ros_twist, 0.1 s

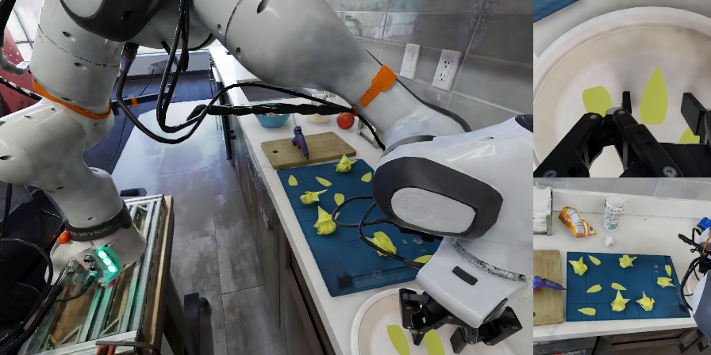R 571 -397 12, 0 0 -100, 89 -45 0, 52. Camera 289 -535 451, 17 82 -55, 97 -22 -4

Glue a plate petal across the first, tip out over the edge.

twist: {linear: {x: 0.000, y: 0.000, z: 0.000}, angular: {x: 0.00, y: 0.00, z: 0.00}}
gripper: {position: 0.051}
